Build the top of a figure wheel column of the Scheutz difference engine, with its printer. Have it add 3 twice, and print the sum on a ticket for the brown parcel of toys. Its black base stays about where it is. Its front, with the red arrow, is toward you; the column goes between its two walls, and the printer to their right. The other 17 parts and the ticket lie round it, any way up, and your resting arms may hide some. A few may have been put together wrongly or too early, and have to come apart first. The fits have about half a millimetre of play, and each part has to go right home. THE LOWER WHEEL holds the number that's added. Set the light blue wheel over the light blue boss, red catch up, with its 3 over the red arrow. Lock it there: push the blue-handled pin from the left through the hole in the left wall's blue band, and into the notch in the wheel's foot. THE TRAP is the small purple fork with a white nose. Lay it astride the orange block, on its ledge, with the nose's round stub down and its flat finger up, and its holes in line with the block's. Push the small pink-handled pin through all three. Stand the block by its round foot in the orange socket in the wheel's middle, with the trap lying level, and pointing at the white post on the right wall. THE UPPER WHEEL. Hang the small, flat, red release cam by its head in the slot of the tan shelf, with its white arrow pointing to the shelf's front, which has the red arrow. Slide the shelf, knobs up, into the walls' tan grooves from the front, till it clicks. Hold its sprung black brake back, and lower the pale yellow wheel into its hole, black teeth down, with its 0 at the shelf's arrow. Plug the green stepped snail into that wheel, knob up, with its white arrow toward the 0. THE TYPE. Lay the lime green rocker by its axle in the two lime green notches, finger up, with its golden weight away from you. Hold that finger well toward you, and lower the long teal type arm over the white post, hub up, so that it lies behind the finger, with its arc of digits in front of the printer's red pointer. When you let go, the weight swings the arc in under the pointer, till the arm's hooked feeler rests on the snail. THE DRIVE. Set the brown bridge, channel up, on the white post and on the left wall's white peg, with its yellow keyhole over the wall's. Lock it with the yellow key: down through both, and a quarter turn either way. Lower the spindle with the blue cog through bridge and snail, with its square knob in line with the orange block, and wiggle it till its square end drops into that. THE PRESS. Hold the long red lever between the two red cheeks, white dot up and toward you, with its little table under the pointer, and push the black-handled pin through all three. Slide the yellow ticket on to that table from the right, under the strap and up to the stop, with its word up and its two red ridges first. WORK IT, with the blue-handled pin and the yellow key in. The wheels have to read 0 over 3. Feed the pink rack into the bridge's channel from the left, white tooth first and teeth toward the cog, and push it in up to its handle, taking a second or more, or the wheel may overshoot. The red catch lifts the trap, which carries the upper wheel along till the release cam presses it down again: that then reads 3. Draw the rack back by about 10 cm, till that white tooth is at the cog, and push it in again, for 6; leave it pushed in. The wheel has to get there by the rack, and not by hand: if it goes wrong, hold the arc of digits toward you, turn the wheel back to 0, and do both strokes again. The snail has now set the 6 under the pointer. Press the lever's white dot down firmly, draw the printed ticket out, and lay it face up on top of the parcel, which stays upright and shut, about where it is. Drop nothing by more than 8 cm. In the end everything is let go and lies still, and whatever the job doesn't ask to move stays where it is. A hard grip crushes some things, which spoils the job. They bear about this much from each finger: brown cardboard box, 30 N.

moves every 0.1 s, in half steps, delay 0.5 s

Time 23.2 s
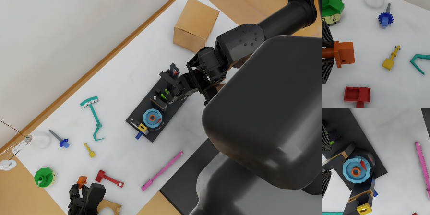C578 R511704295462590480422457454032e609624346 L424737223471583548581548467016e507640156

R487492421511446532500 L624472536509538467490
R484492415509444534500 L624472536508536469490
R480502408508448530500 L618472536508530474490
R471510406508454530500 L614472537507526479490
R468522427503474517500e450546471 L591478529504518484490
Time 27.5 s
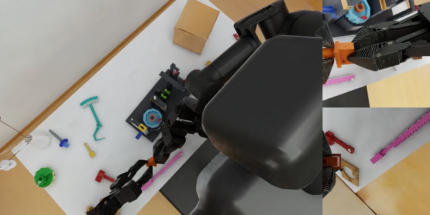C578 R493716244455568442521445419016e581642334 L489720242552568553561513422016e497633150

hold
hold
L500500500500500500516
L500500500500500500516
L500500500500500500513
L500500500500500500506
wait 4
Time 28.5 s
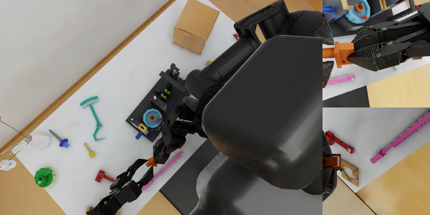C578 R493716244455568442521445419016e581642334 L489720242552568553561513422029e497633150

L487484488
L474468475
R523488525498516490490 L463456464
R546476550497532477490 L460452458
R558472564494544469490 L443470493
R556472565494552463490 L428488525
R532480567492554462490 L412492551
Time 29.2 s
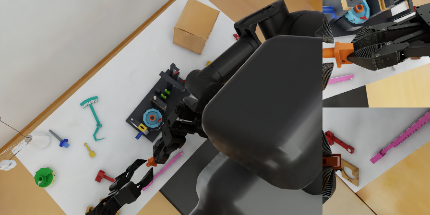C578 R493716244455568442521445419016e584642335 L487716240552567553562513422031e496632149

R506484569492552462490 L405494556
R484488571494554463490 L420494548
R473488566494554466490 L436494538
R470490557492552465490 L466496520
R466490556492552465490 L486498509
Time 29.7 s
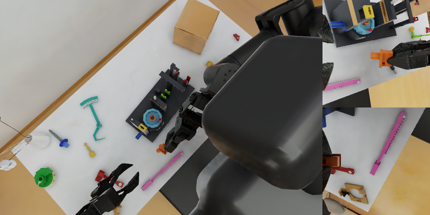C578 R504709259456579456471442424016e596639337 L472710241552567552562513422031e488629149

R461492557492554465490e467534462
R461496557492554465490e457536458
R458514549491554463490
R458530546492554465490
R468556516492552468490
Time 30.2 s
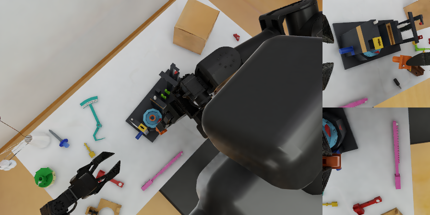C578 R499708277469591471421459455016e595642333 L460709249552567553561514422031e478634157

R480578489492548468490
R494576477494530477490
R498564482497516489490
R501536493500508494490
R501512496
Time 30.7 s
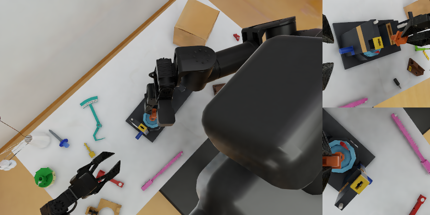C578 R490714290488596476401488503016e584649324 L460709249552567553561514422031e478634157

hold
hold
hold
hold
R501504501
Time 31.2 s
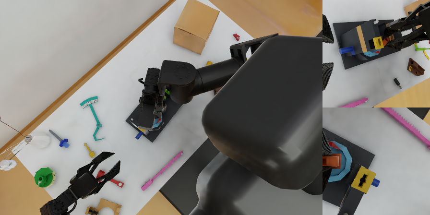C578 R490727286495597475402500519016e576653315 L460709248552568553561513422031e478634157

R501508501
R501510501499498501490
R501510501
R504510504501500501490
R503506506
R503504503e502494513
Re499494513
R500498506
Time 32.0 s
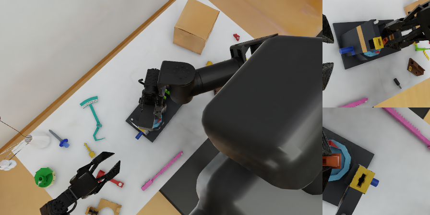C578 R490729286495597474402500518016e576653315 L460709248552568553561513422031e478634157

R499498504
hold
hold
R500504503
R500506503499502501490
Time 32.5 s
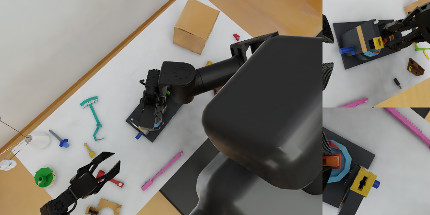C578 R490730287495597475402499518016e577652316 L460709248552568553561513422031e478634157

R501508501
R503510500
R503510497
R503508497
R501510499e495496509
R501512499e493496510
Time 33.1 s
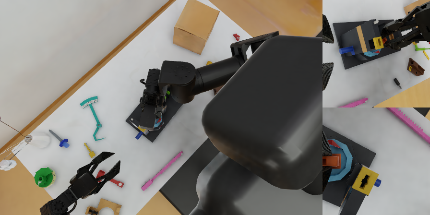C578 R490730287493597475402498519016e577652317 L460709248552568553561513422031e478634157

R501508501
R501508501
R503510500
R503510500
R503510500
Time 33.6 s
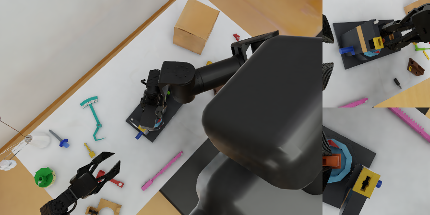C578 R490733287493596474402498519016e577652317 L460709248552568553561513422031e478634157

R501510501
R501510501
R503510500
R503510500
R504510501500500497490e492494509
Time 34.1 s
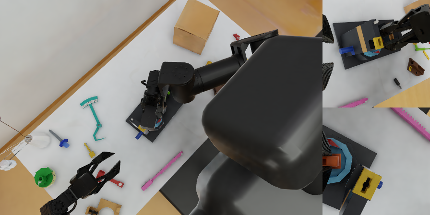C578 R490734287493596474402498519016e576652318 L460709248552568553561513422031e478634157

R504508501e493494510
R504506501
R504506501
R504506501
R504506501
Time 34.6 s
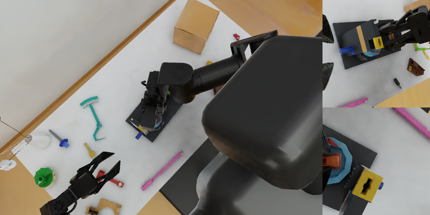C578 R490736287494596474402499519016e576652318 L460709248552568553561513422031e478634157

R504506501
R504506501
R504506501
R501504501
R501500501
R501500501500500500514
R501502501500500500510
R501502501500500500508
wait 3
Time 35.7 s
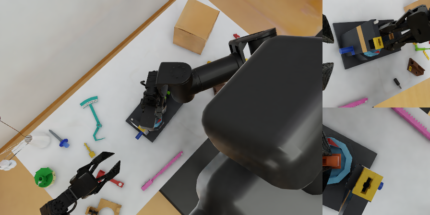C578 R490736287494596474402499519017e575651319 L460709248552568553561513422031e478634157

hold
R501484504
R502468507
R500454514
R499446518
R528460491506490506515
R559476459510480510515
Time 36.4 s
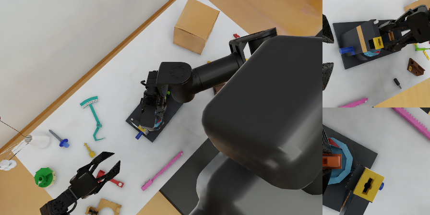C578 R491735287495596474402500518025e576651320 L460709248552568553561513422031e478634157

R601490430516466510512
R615490424521458512505
R628500468524452512500
R635510516526446511500
R631518563533444506500
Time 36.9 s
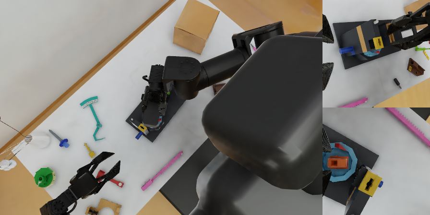C578 R495724286492597478401494511035e583649324 L460709248552568553561513422031e478634157

R622518576535442504500
R612516583535442501500
R610516584534442499500e571426535
R608516584531440494500e564428528
R615518580529442487500
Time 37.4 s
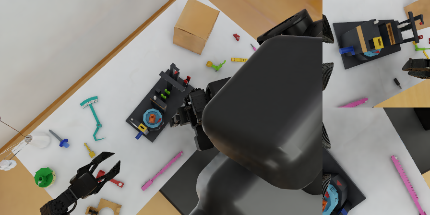C578 R525725283485599497408485463040e603641331 L460709248552568553561513422031e478634157

R606516583527440484500
R608516584524440481500
R604514589518440478500
R609514586512438476500
R604512591508440477500
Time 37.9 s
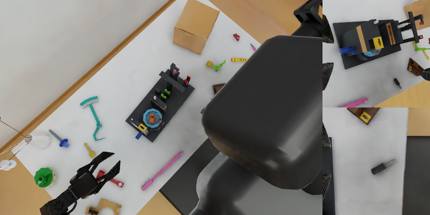C578 R552729303482597517444504418040e619623341 L460709248552568553561513422031e478634157

R609514591504442473500
R608514590500444475500
R606512586495446476500
R613512584493450479500
R613514584491452480500
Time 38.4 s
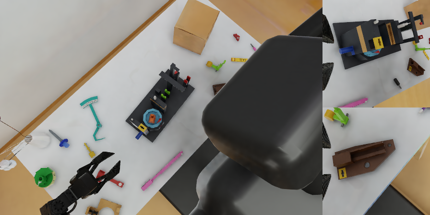C578 R580734322489597520502520402040e627607345 L460709248552568553561513422031e478634157

R615518580490460482500
R608522576491466486500
R575534555494480492500
R547548529497492494500
R513534504497494497500
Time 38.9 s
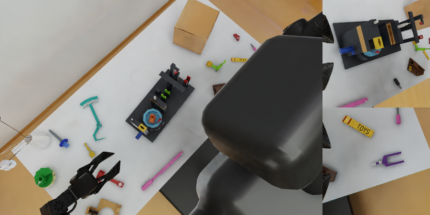C578 R607738343501599511554509416040e634596343 L460709248552568553561513422031e478634157

R501514496
R499504496
R501502496
R500502494
R500502494
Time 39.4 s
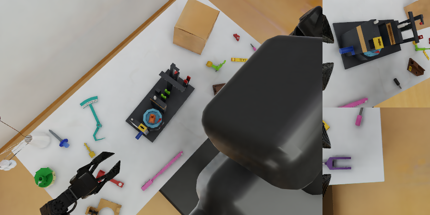C578 R623746356506600507568501427040e635596343 L460709248552568553561513422031e478634157

hold
hold
hold
hold
R499510499
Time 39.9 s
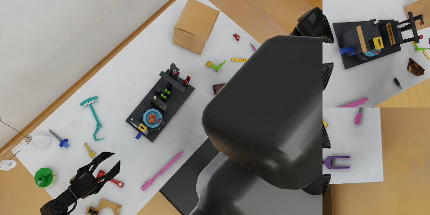C578 R623746355507600506568500427040e634597343 L460709248552568553561513422031e478634157

R499518499
R499520499
R501520499
R501518499499500501500
R501516499
R501514501
R500512500
R500512500
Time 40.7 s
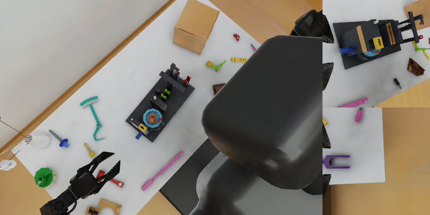C578 R623750355506600506568500427040e632600344 L460709248552568553561513422031e478634157

R501510501
R500510500
R500510500e485506510
R500510500e482506510
R492504511
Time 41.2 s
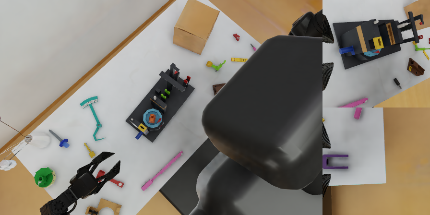C578 R623754355506600506569500427040e630603344 L460709248552568553561513422031e478634157

R490504510
R499506504
R499508504
R501510501
R500510500
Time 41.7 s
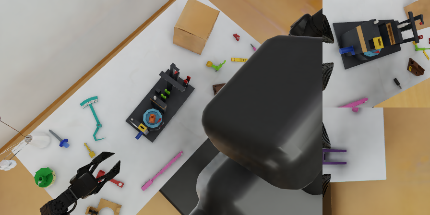C578 R623756354506600505569500427040e628605346 L460709248552568553561513422031e478634157

R500510500e482506510
R501506501e480504512
R493500510501500501472
R490498510501500501472
R496500504500500500479
